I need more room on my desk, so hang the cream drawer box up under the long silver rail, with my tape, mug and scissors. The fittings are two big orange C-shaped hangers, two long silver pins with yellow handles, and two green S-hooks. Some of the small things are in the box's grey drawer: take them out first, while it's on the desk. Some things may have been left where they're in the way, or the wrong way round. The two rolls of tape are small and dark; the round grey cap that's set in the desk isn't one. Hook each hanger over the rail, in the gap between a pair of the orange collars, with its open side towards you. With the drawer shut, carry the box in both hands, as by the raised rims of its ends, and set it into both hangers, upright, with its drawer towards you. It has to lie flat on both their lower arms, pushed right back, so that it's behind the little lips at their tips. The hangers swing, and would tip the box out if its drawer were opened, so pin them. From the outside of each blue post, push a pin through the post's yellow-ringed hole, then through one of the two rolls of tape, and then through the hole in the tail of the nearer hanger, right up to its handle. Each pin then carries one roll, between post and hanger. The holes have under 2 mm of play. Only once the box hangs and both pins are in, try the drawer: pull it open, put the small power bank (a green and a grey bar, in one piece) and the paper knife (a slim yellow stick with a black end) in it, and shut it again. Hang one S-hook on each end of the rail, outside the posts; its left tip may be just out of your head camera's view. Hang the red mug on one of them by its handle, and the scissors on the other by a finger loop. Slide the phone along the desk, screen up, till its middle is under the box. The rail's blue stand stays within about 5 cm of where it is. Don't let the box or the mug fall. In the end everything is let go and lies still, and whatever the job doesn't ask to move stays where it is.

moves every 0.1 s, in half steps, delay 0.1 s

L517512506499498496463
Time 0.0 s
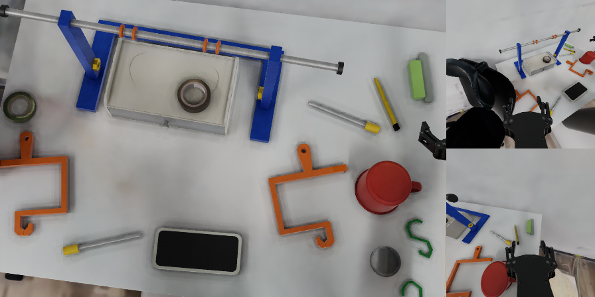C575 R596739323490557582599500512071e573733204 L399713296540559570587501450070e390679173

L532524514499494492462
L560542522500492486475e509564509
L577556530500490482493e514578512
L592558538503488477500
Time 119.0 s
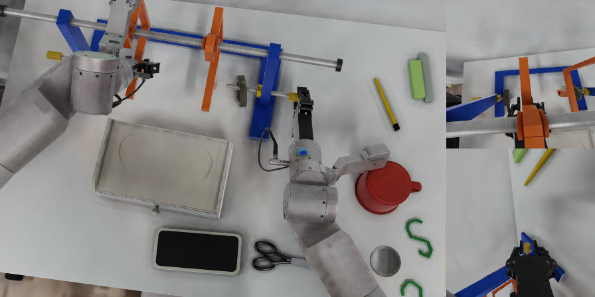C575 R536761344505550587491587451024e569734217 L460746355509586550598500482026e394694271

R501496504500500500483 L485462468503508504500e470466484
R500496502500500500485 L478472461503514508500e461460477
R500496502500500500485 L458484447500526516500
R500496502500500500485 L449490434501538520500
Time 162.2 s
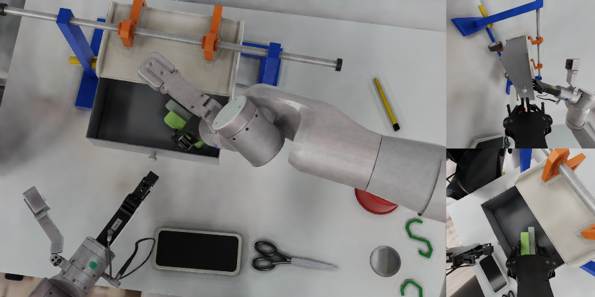C575 R482740323461586532562499579037e581672275 L470740300556508583517402497006e372688229

R498520500498500500514
R500506500498500500514e496494503
R500500500500500500512
hold
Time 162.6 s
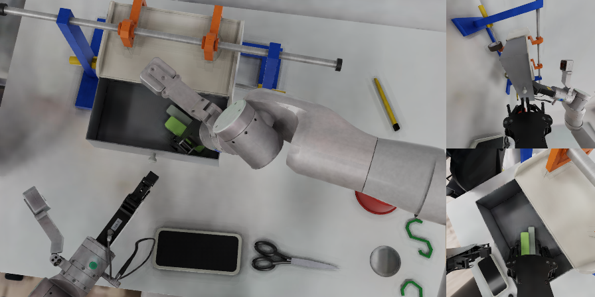C575 R482744323461587531562500579048e581673275 L470740300556508583517402497006e372688229

hold
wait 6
R502492498
R507484495
R509478495
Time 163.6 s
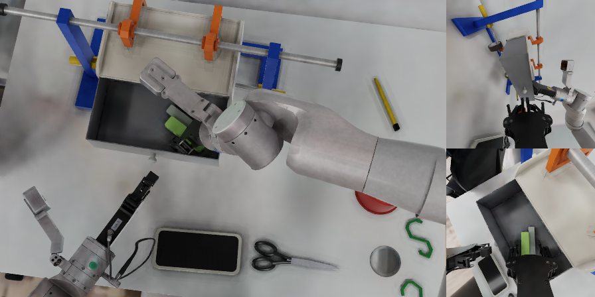C575 R482743322461587531562500579050e581672275 L470740300556508583517402497006e372688229

R512478496
R517466492
R522454487e525464492
R523442493504506499483e523456493
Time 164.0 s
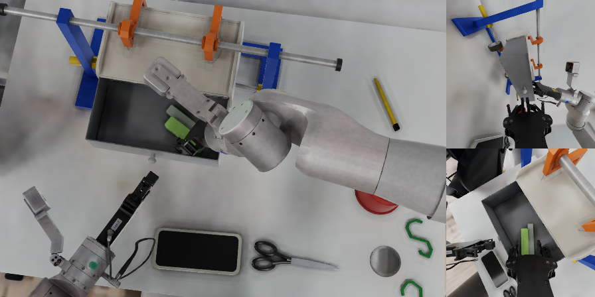C575 R485737320461587531562500579050e584669274 L470740300556508583517402497006e372688229

R526436500506510497483
R527448504506508497489
R529462508506506499500
R553482507502506502500
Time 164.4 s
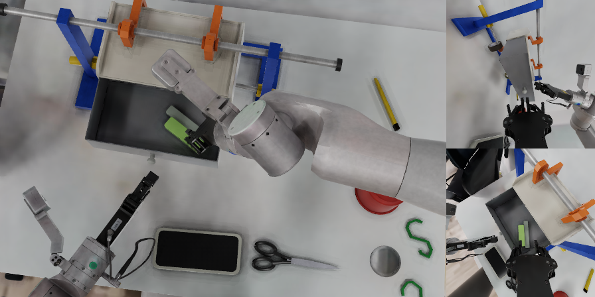C575 R490727319464586535566497575034e589662272 L470740300556508583517402497006e372688229

R576492510
R605508518501510504500
R624518521499514506500
R634530522499518508500
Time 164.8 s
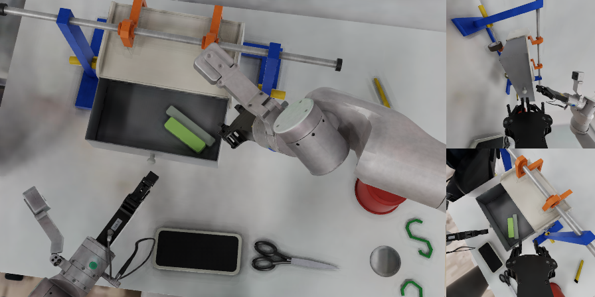C575 R505726322463585538569498572034e600663264 L470740300556508583517402497006e372688229

R635536524499520510500
R630546520500524512500
R630552522502526512500
R628560521501526510500
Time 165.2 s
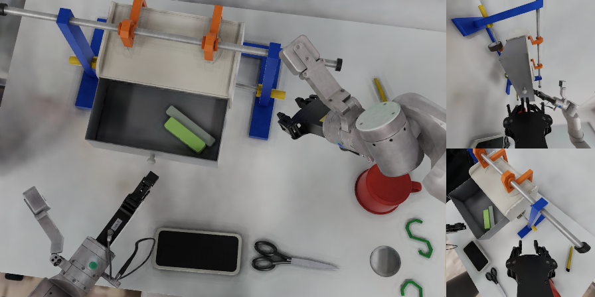C575 R531732327462581545578502563034e615666248 L470740300556508583517402497006e372688229

R629562527501528508500
R625566527501528506500
R625570527503528504500e516532455
R619576526504526499500e509536466
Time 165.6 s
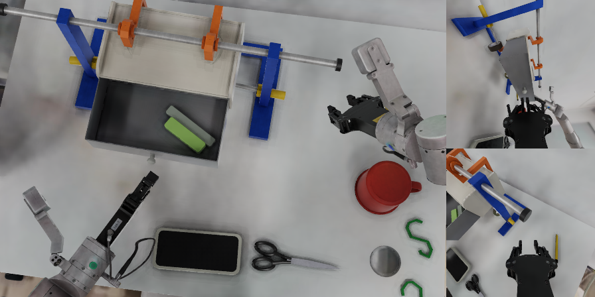C575 R554743334466577554588505548034e621670237 L470740300556508583517402497006e372688229

R614580523502524498500
R596574519499518496500
R581566519501514494500
R555552515499510494500
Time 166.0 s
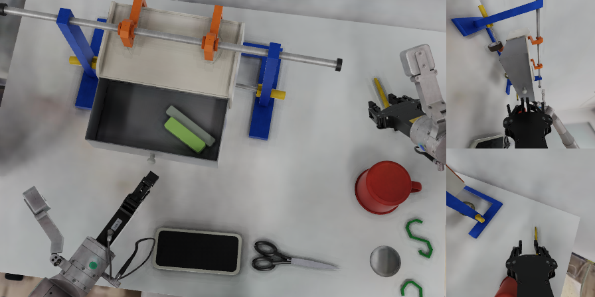C575 R575757340476576561594502535034e621675233 L470740300556508583517402497006e372688229

R540542509497506494500
R521522507
R508510501
R502504500
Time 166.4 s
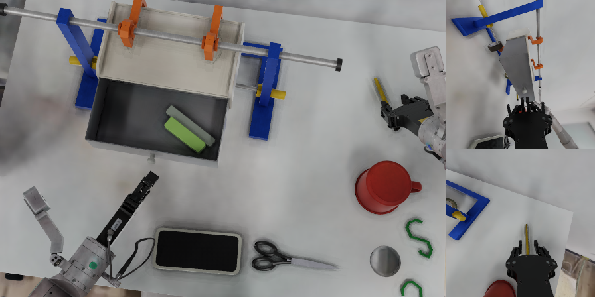C575 R582763342480577561595500531034e620677235 L470740300556508583517402497006e372688229

R502504500
R502504500
R504502497
R504502497
R504502499
R504502499
R504502499
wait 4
R497512506
R494526515
R490532516
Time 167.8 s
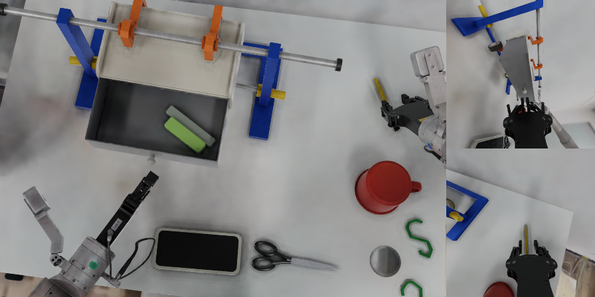C575 R582765343480577561595500531034e620678236 L470740300556508583517402497006e372688229

R492532513
R493526509
R495518507
R495514505
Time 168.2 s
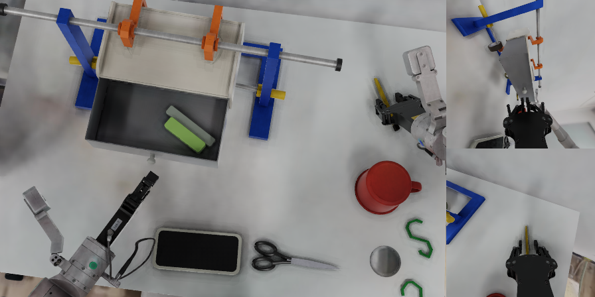C575 R581770345480577561595500531034e617681239 L470740300556508583517402497006e372688229

R497510505
R496510501500498500478
R498510500500498500478
R498506500500500500475
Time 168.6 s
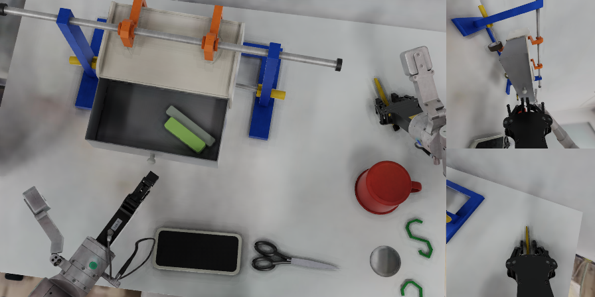C575 R581772346480577561595500532021e617682240 L470740300556508583517402497006e372688229

R498502500500500500485
R498500500500500500494
R498500500500500502494
R498500500500500502494
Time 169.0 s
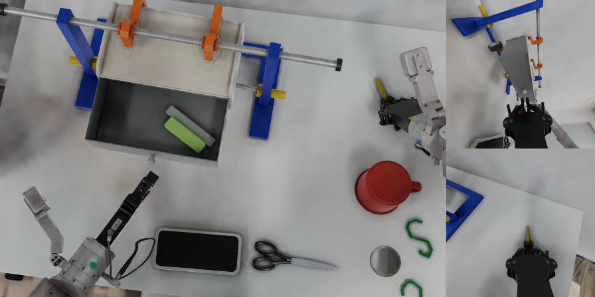C575 R581773346480577561595500532007e616682241 L470740300556508583517402497006e372688229

hold
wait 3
R498476500
R498452500
R490432499502496500494
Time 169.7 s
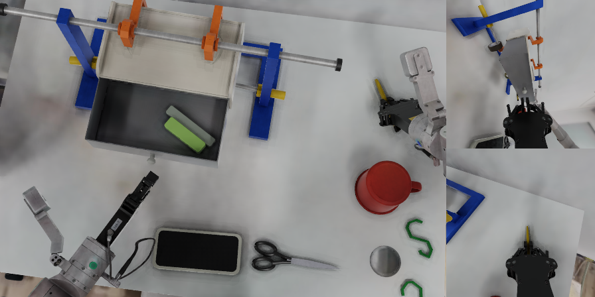C575 R580771345479577560595501532007e617681240 L470740300556508583517402497006e372688229

R483430494502494500494
R459426477500488500494
R437424466500482500494
R414418461502478502494
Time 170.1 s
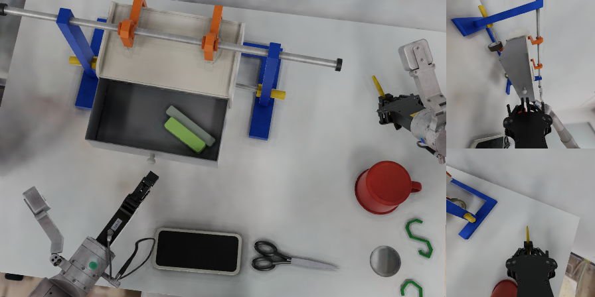C575 R574758341476578558593501538007e620676236 L470740300556508583517402497006e372688229

R405416459502478502494e510490483
R398418460504478501494e505498489
R393424458506478501494
R389432457504478499494
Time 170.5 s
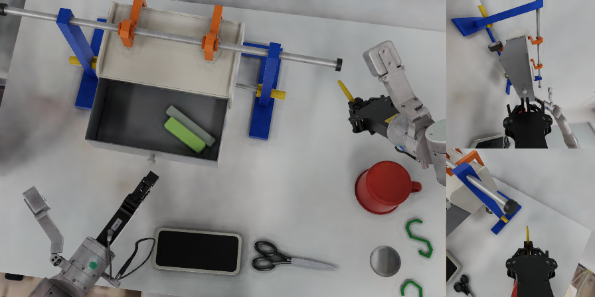C575 R555743333467577554586501551007e621673234 L470740300556508583517402497006e372688229

R386428465504480499494
R379430470504482501494
R375432473504482501494
R370438480504484501494e457520569
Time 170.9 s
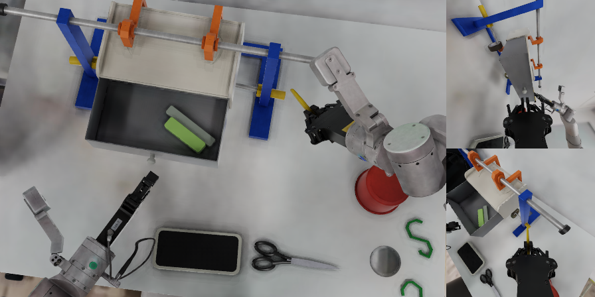C575 R533730325460576551579501561007e618673241 L470740300556508583517402497006e372688229

R367442486504486501494e444524578
R359458491501488504494
R361468499499488504494
R360476513499488504494
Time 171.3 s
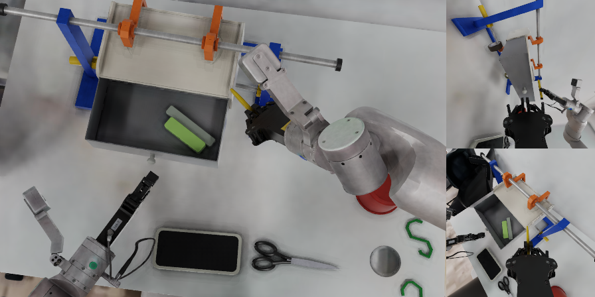C575 R507721323456576548575502566007e606676256 L470740300556508583517402497006e372688229

R361484519500488502494
R363500519500484498494
R363508517499478496494
R383516514501476496494
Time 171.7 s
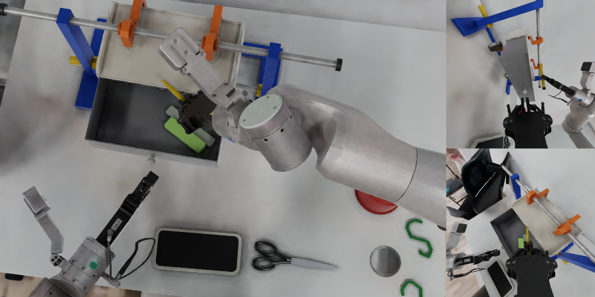C575 R480720327451576542568503573007e587677271 L470740300556508583517402497006e372688229

R400520510504476497494
R430530506502482498494
R450536503502486498494
R472552504502492498494
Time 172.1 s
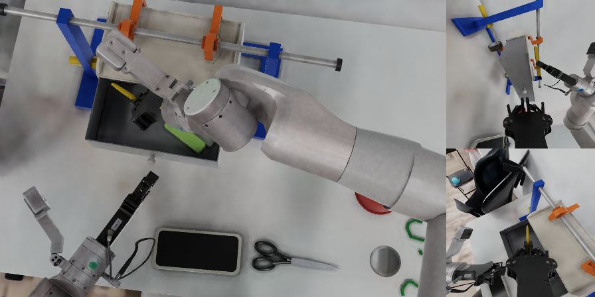C575 R462725329446576535556501583007e572677277 L470740300556508583517402497006e372688229

R488568500e486514500
R495574497e492522497
R500568498
R500552498
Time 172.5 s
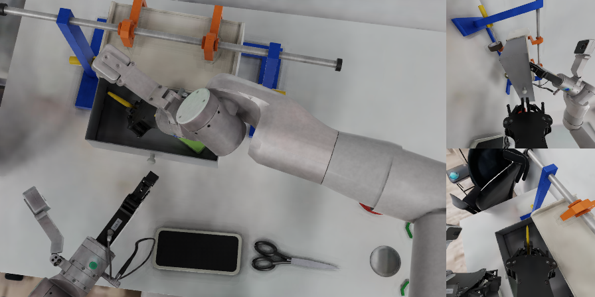C575 R459738330446576535554500584007e568680277 L470740300556508583517402497006e372688229

R500540498
R500520498500498500514
R500508498500498500514
R500500500502500500511
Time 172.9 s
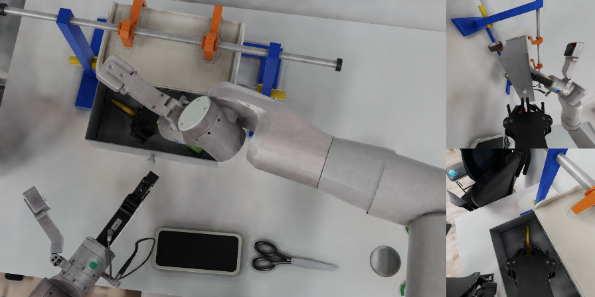C575 R459744329445577534553501585013e568682277 L470740300556508583517402497006e372688229

hold
hold
hold
hold
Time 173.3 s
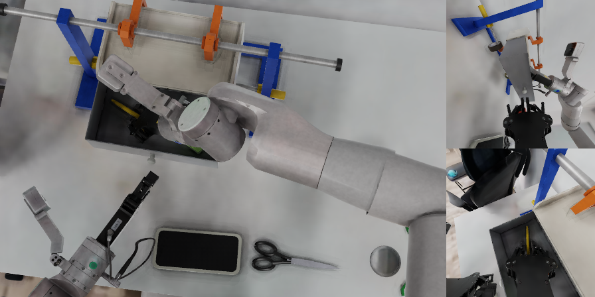C575 R459744329446576535554500584019e568683277 L470740300556508583517402497006e372688229

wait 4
R506492497
R509486495
R511480494
R511480494
R521470491
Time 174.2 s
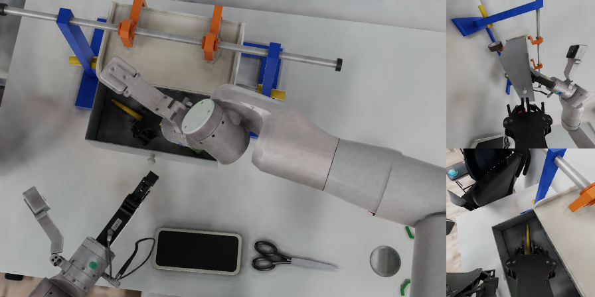C575 R461742328446576535554500584019e570682276 L470740300556508583517402497006e372688229

R528458486
R547456487500494500500
R563460485500488500500
R591458487502482500500
